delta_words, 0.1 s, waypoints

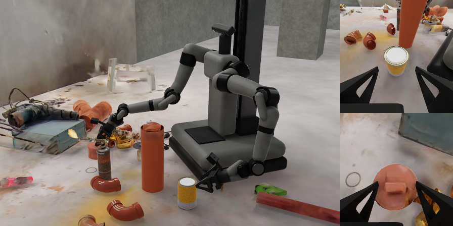R -412 884 1948, -63 78 -2, -4 0 100, 90. L 140 832 1416, -82 43 38, 42 0 91, 89. Camera 974, 0 34 94, 100 0 0

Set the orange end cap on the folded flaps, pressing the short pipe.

R left 1 down 1 near 1 tipaway 0 L up 1 open 1
